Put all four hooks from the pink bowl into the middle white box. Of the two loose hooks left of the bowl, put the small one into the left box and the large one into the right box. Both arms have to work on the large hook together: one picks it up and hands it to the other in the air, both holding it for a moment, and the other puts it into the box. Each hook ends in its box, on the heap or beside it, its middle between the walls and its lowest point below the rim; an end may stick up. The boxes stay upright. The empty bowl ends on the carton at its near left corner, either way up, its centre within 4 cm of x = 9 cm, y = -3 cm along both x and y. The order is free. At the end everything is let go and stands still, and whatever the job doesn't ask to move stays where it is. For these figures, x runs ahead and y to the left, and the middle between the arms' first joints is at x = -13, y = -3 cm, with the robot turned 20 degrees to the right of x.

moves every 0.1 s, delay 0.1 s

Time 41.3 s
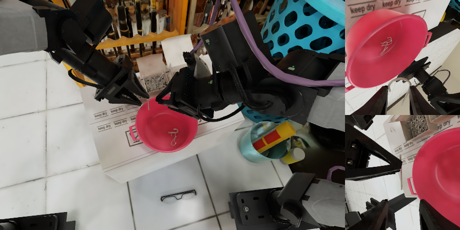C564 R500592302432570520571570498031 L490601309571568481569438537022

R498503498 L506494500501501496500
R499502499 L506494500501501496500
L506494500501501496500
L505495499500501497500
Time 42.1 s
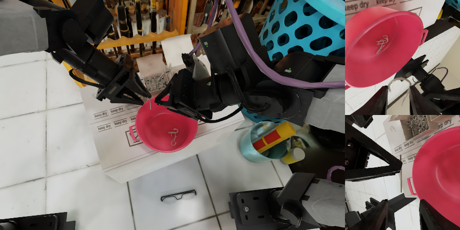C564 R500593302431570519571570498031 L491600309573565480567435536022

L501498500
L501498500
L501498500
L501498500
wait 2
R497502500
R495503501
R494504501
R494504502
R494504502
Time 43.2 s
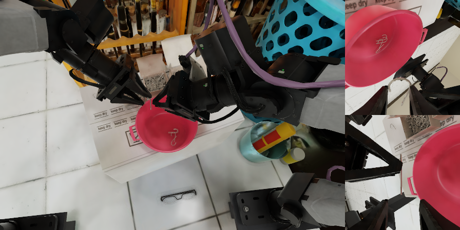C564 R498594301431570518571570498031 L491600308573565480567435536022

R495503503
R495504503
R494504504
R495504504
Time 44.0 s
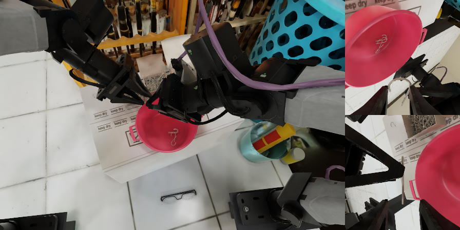C564 R494597302431570517571571498031 L491600309573565480567435536022

R495504505
R495504505
R497503504
R499501504
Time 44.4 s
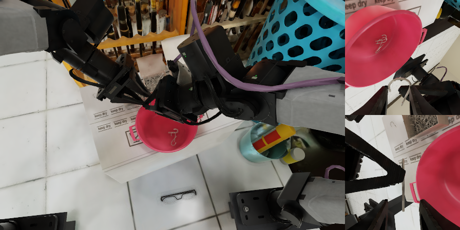C564 R493599302430570517571571498031 L491600309573565480567435536022

R501500504
R501500503
R501500503
R501500503
R501500503
R501500503
R501500503
R501500503
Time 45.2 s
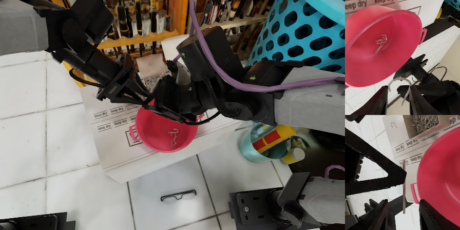C564 R492599302430570517571571498031 L491600309573565480567435536022

hold
hold
hold
hold
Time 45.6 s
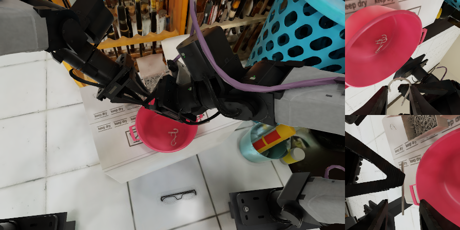C564 R493599303431570518571570498031 L491600309573565480567435536022

R500499500500500500495
R500499500500500500495
R500499500500500500490
R500499500500500500490
R500499500500500500490
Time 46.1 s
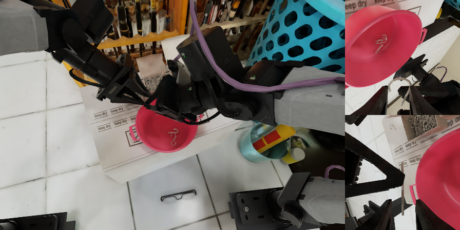C564 R493599303431570518571570498019 L491600309573565480567435536022

R500499500500500500491
R500499500500500500492
R500499500500500500494
R500500500500500500495
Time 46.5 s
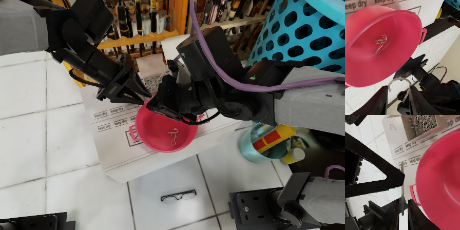C564 R493599303431570518571570498005 L491600309573565480567435536022

hold
hold
hold
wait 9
L500500500500500500514
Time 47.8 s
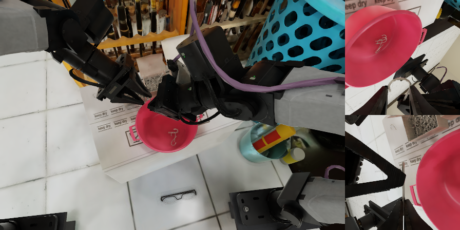C564 R493599303431570518571571498000 L491600309573565480567435536022

L500500500500500500511
L500500500500500500507
hold
hold
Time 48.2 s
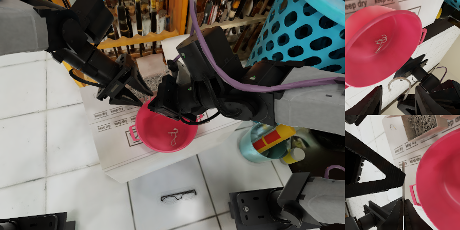C564 R493599303431570518571570498000 L491600309573565480567435536033

hold
L489491503
L478481506
R512499499501499497500 L474478505504505505500
R525500498502497494500 L470480504508510509500
R535502507504495488500 L474493497511514514500
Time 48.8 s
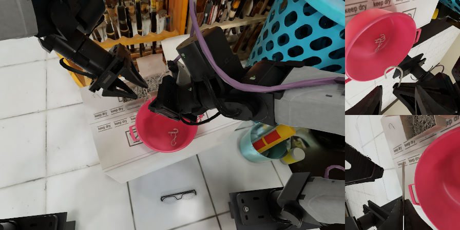C564 R495600302433572517573568498000 L487592312572566482568434531033

R540503518507492484500 L475507492511516518500
R529503515506492486500 L477516490506513516500
R522504521507490484500 L483523492507513517500
R520509526507489481500 L488527494509514518500
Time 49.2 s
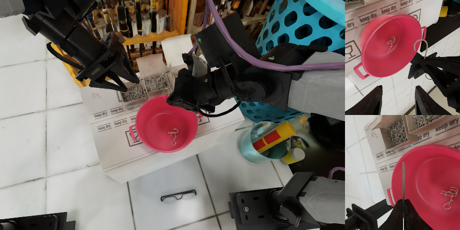C564 R505600308442579519581558504000 L482591312562576482578439514033

R516508523505490484500 L492526496507512516500
R519508529506491483500 L493529497508513516500
R520508530507490481500 L492532499510513517500
R516506526506491484500 L492529500508510515500
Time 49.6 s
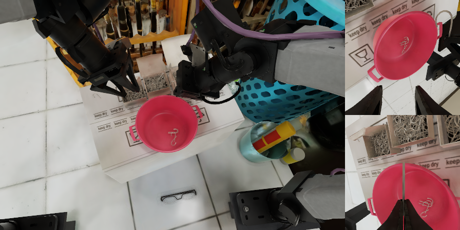C564 R509603317454587519589544513000 L482596310550585483586449499033

R518508529506491483500 L492531499509512516500
R521509530506490481500 L491535499510513518500
R517507526505492484500 L491533500508511516500
R519511529506492482500 L492536499508510516500
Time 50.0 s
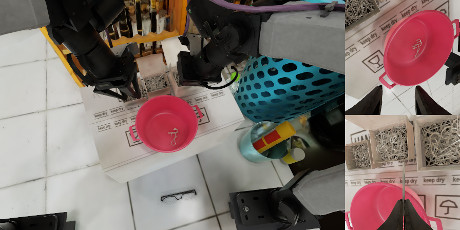C564 R513605327467592521593528522000 L483600309539591487590459483033

R520514529506491480500 L491539500508510516500
R517512526505492483500 L491535500507508514500
R515517523504493485500 L491527502504506511500
R513518517504494487500 L491520504502503508500
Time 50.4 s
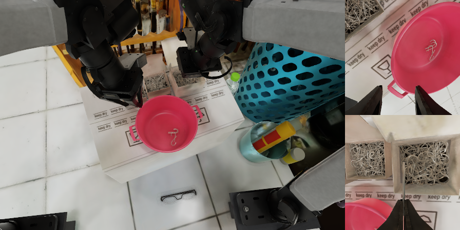C564 R517610335480595524595512529000 L483606308529595491591469473033

R510519517504494488500 L491517503501501507500
R508517517504495490500 L492516501500501506500
R505513515504497494500 L492515501500501505500
R502509513503498497500 L491515501499501505500
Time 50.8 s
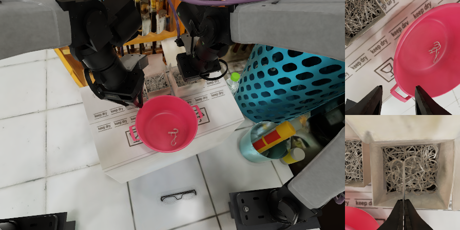C564 R520616337489597524594502534000 L483607309528596492591471472033

R501508511503499499500 L491515500499501505500
R501509508 L492515499499501505500
R501511507 L492515499499500505500
R502513505 L492515499499500505500
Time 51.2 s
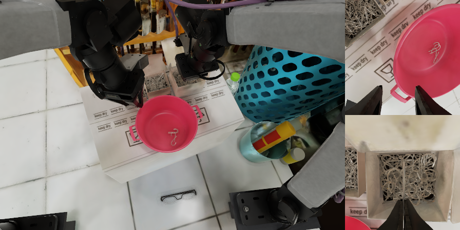C564 R519617340489596527594501534000 L483607309528596492591471471033

R504516503 L491515499498500505500
R505514501499500498516 L491515499498500505500
R505511500498500498516 L491515499498500506500
R505508500499500498511 L491515498498500506500
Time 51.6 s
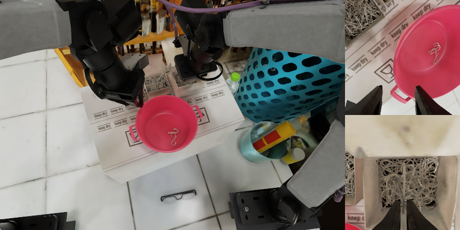C564 R519619341489596527594501534016 L483607309528596492591471471033

R504507500 L491514498498500505500
R504506500 L491514499498500505500
R504506499 L491514498498500505500
R504506499 L492514498498501505500
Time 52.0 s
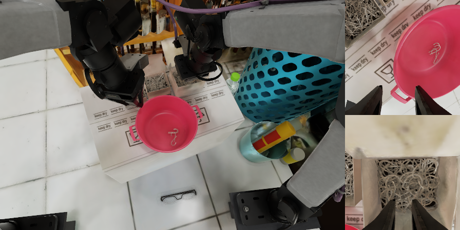C564 R519620341489596527594500534016 L483607309528596493591471471033

R504506499 L492514498498501505500
R504506499 L492514498498500505500
R504506499 L491514498498500505500
R504506499 L492514498498500505500
R504505499 L492514498498500505500
R503503499 L492514498498500505500
R501502500 L491514498498500505500
R501502500 L491514498498500505500
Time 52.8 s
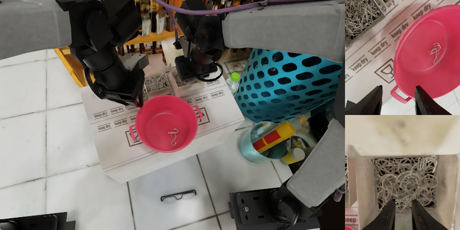C564 R520621341490596527594500534016 L483607309528596493591471471033

L492514498498500505500
L493513498498501505500
L493512498498501504500
L493511498498500504500
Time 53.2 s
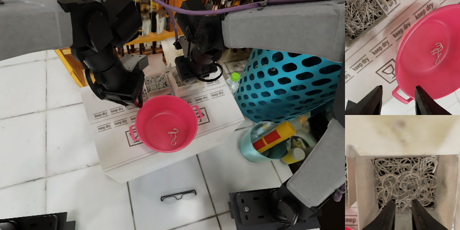C564 R520621341490596527594500534016 L483608309527596492592472471033

L494510498499500504500
L494510498499501504500
L494510498499500504500
L493510498499500504500
L493510498498500504500
L493510499498500504500
L494510498498500503500
L494510498499500503500
L495509498499500503500
L495509498499500503500
L495509499499500503500
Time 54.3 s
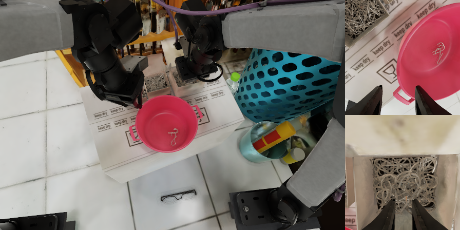C564 R520621341491596526594500534016 L483608309526596492592472471033

L494509499499500503500
R501485497 L496517498499500503500
R502470494 L498526497499500503500
R502466493 L498528497499500503500
R502455489 L500531498499500503500
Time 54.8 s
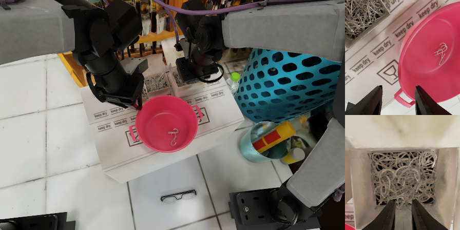C564 R521620339493597523594499534016 L482612308526596491592473471033

R502451486503500502500 L501530499
R503452484503500502500 L502529499
R501464488 L500523499
R500473486 L499518500500499503495
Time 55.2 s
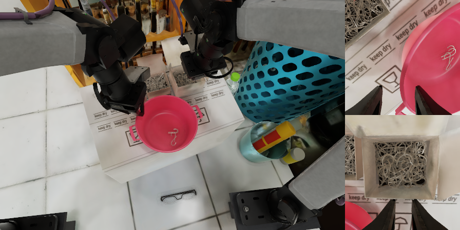C564 R523611335492597525594499534016 L484618308526596491592473471033

R500478484 L498516500500499503495
R500479483502500502500 L497516499499499503494
R501481483 L496517497499499503495
R501484485 L495517497499499503500
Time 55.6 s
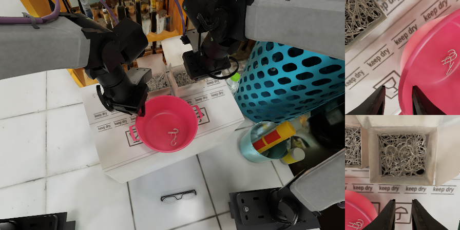C564 R524608332492596525594499535016 L484619308527596492592472471025

R501486486 L496516497499499503500
R501487486 L496514498499500503500
R501486486 L497514498499500503500
R501485487 L496514497499500504500
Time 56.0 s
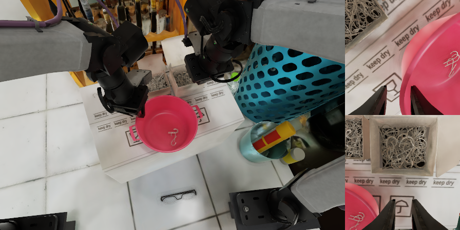C564 R525607329492597524594499535016 L485620308527596492591472471024

R500486490 L496514497498500504500
R499487493 L495513496498500504500
R498489495 L494512497498499503495
R498490495 L494510497499499503495
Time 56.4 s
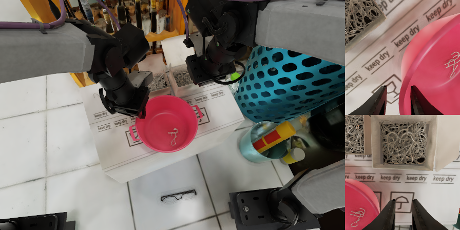C564 R525606327492597525594499535016 L485621308526596492591472471022

R498491496 L495510497499499503494
R499492497 L494509497499499503494
R499493497 L495509498499499503494
R499492497 L495509498499499503494
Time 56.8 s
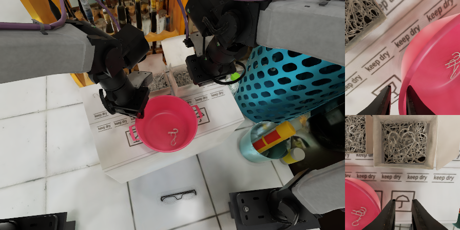C564 R525605327492596525594499535016 L485622308526596492592472471013

R499493497 L494509497499499503495
R499493497 L494509497499499503495
R499493497 L494509497499499503495
R499492497 L494508497499499504495
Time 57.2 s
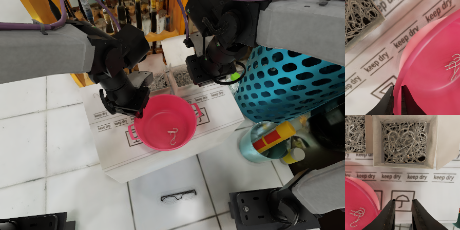C564 R525605327492597525594499535016 L485622308527596492591472471005

R499492498 L493509497499499504500
R499493498 L492509497499499504500
R499495498 L492509498499499504500
R499496498 L492509498499499504507
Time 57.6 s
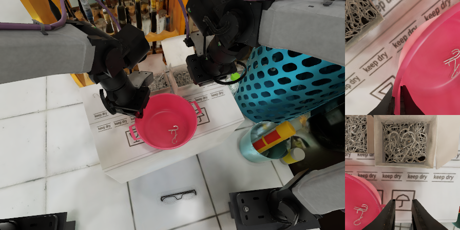C564 R525604326491596526594499535016 L485622308527596492591472471004

R499496499 L492509497499499504500
R499496499 L493509497499499504500
R500497499 L492509497499499504500
R500497499 L492509498499499504500
R499497500 L492509498499499504500
R499497500 L492509497499499504500
R499497500 L492509497499499504500
R499497499 L492509497499499504500
R499497500 L492509498499499504500
R500497500 L492509497499499504500
R500497500 L493508497499499504500
R500497500 L493508497499500504500
R500497500 L493508497498499504500
R500497500 L493508497498499504500
R500498500 L493508497499499504500
L493508498499499504500
L493508498499499504500
